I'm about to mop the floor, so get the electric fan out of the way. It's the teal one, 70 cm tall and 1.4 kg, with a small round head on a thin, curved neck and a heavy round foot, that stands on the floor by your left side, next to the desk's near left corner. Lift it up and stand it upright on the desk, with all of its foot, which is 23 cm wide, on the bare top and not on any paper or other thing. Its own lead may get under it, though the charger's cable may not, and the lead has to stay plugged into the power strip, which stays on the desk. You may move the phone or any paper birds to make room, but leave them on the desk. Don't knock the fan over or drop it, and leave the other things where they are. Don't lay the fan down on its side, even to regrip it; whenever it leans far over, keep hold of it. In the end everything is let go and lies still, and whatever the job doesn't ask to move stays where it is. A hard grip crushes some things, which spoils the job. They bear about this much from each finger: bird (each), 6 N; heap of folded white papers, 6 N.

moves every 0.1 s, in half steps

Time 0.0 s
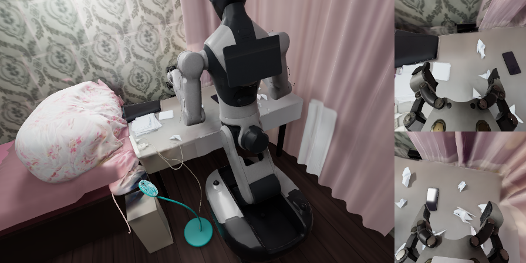C539 R550677650461558571587499549121e604670540 L434676605480561577597500525121e471666487

L508514484494500498474
L515528467491498496474
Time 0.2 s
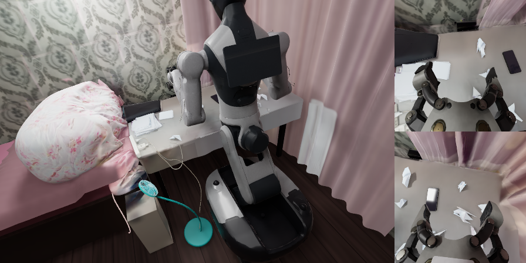C539 R550677650461558571587499549121e604670540 L434677603480563575597500525106e471666486

L531556437479496494460
L545580413471496491470
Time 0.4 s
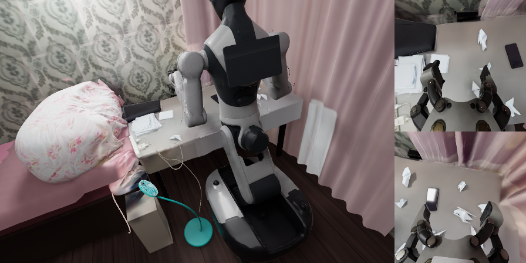C539 R550677650461558571587499549121e604670540 L438683596480569569596500527081e474665482

L553596405464496488460
L551604404458494486468
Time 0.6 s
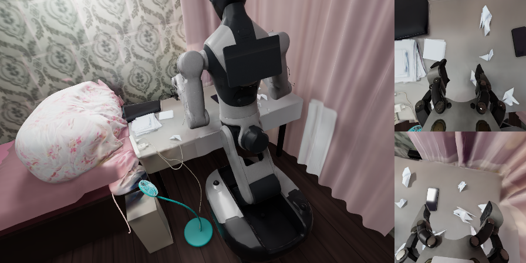C539 R550677650461558571587499549121e604670540 L443693586482579559596500529056e477664477

L545610419455492484460
L540620427450492485467
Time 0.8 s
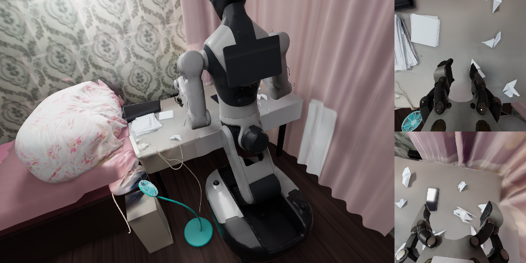C539 R550677650461558571587499549121e604670540 L447705577485589544595500532030e479664476

L530624452459494488464
L521622469470496490477
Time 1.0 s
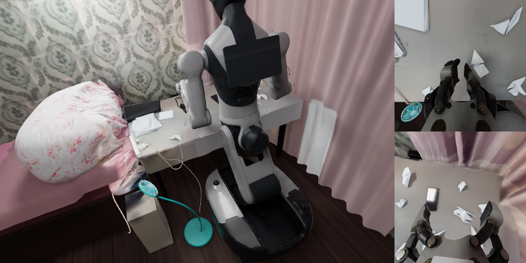C539 R550677650461558571587499549121e604670540 L449714573487593534594500534009e479664477

L511592483480498492491e489504517
L504558491487498495500e486504514
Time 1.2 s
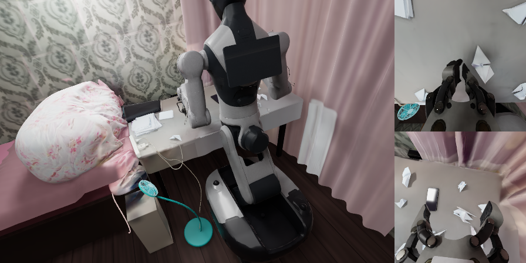C539 R550677650461558571587499549121e604670540 L451725571490596525594500535000e479665479

L500524500
L502508501
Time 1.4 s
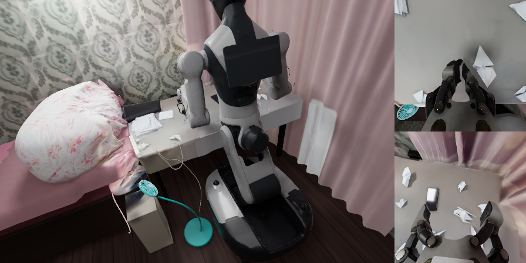C539 R550677650461558571587499549121e604670540 L451728570491597524594500535000e478665480

hold
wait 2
L499504502
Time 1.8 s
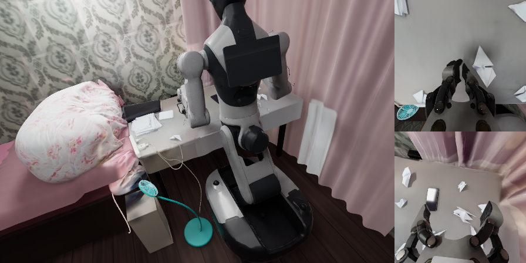C539 R550677650461558571587499549121e604670540 L451728571491597524594500535000e478665480

L500510500
L500512500
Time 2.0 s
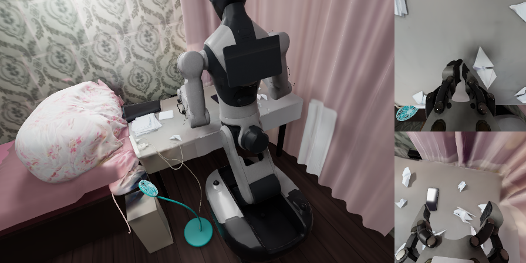C539 R550677650461558571587499549121e604670540 L450729571491597524594500535000e478665480

L501514498
L501514498
